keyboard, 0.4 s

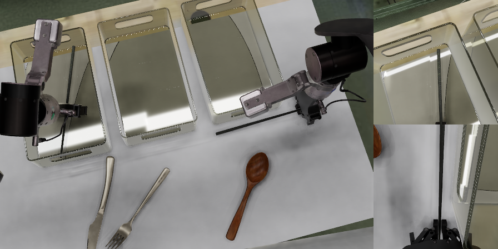R 242 937 307, 1 100 0, -28 0 96, 6. L -250 920 301, 3 94 33, 100 0 -9, 4. Camera 945, 0 96 28, 100 0 0

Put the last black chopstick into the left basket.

R> d1 r2 s1 x6 L> d1 f1 x4
